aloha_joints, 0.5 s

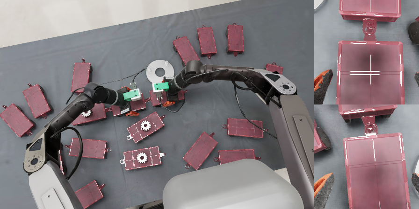R joints 25 160 -95 -7 -57 -20, 499 -26 65, 6 46 -89, 99 -13 0, 90. L joints -23 152 -102 -9 56 49, 502 113 48, -4 -51 -86, -100 3 3, 98. Camera 214 82 923, 28 -8 -96, -26 -97 0
[-0.399, 2.661, -1.774, -0.158, 0.973, 0.847, 0.99, 0.430, 2.787, -1.652, -0.124, -0.987, -0.345, 0.91]

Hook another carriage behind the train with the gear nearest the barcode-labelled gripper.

[-0.410, 2.906, -1.891, -0.191, 0.840, 0.773, 0.91, 0.445, 2.435, -1.352, -0.358, -1.077, 0.244, 1.00]
